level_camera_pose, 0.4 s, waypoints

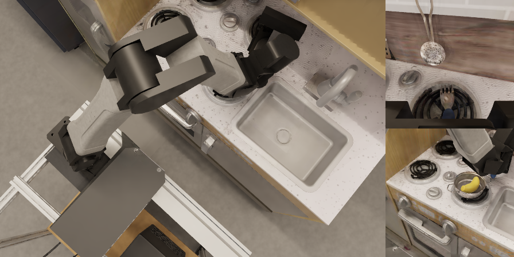R 198 787 375, 41 42 81, 89 2 -46, 37. Camera 884, 0 98 19, 100 0 0
R549697344541542581589502454037

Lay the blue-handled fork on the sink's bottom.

R550697345543541580588501453036
